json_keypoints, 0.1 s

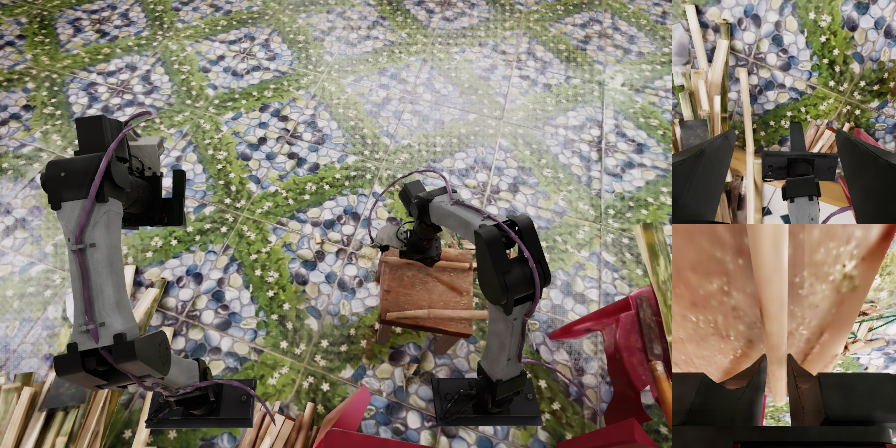R 332 -221 279, -5 1 -100, 100 -8 -6, 17. L 269 359 573, 46 1 -89, 3 -100 0, 87. Camera -138 34 1217, 53 -1 -85, -1 -100 1
{"right": {"points": [338.7, -222.5, 398.8, 313.6, -219.8, 280.0, 350.8, -222.8, 278.0]}, "left": {"points": [213.7, 357.8, 679.9, 270.1, 305.5, 573.3, 267.4, 412.4, 573.2]}}

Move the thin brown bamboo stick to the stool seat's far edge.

{"right": {"points": [346.4, -227.7, 398.6, 327.7, -227.6, 279.0, 360.0, -230.5, 278.3]}, "left": {"points": [213.7, 357.8, 680.0, 270.2, 305.5, 573.5, 267.5, 412.5, 573.3]}}
